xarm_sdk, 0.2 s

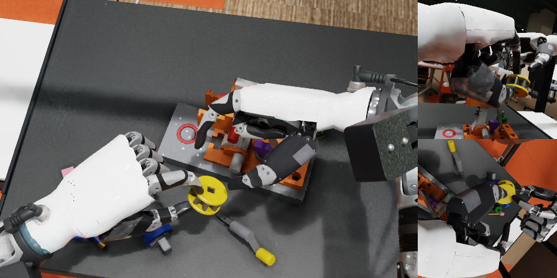R 294 -13 247, -56 62 -56, 65 74 16, 49, tips 11 72 185, 0 136 184, -11 82 116, -28 85 117, -46 87 119. L 261 7 218, 26 -84 -48, -41 35 -84, 20, tips 6 -83 183, -4 -122 179, -16 -84 118, -33 -83 117, -51 -87 118. Camera 93 -33 765, 40 6 -91, 14 -99 0
right.set_servo_cartesian([294.3, -13.4, 247.5, 163.7, -54.7, 152.0])
right.set_gripper_position(434)
right.move_thumb(10.8, 72.3, 185.0)
right.move_index(-0.2, 136.4, 184.0)
right.move_middle(-10.7, 82.2, 116.2)
right.move_ring(-28.1, 84.6, 116.9)
right.move_little(-46.0, 86.9, 118.8)
left.set_servo_cartesian([260.8, 6.5, 218.0, -119.9, -14.8, -154.4])
left.set_gripper_position(177)
left.move_thumb(5.9, -82.9, 183.1)
left.move_index(-4.1, -122.1, 179.1)
left.move_middle(-15.7, -83.5, 118.1)
left.move_ring(-33.0, -83.1, 116.6)
left.move_little(-50.8, -86.7, 117.7)

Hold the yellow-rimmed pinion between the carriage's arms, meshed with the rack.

right.set_servo_cartesian([292.8, -18.6, 241.6, 167.1, -54.3, 149.3])
right.set_gripper_position(510)
right.move_thumb(10.7, 72.9, 184.9)
right.move_index(-0.2, 136.1, 184.0)
left.set_servo_cartesian([262.9, 7.4, 221.0, -119.5, -14.3, -154.1])
left.set_gripper_position(0)
left.move_index(-4.1, -122.0, 179.1)
left.move_middle(-15.6, -83.6, 117.9)
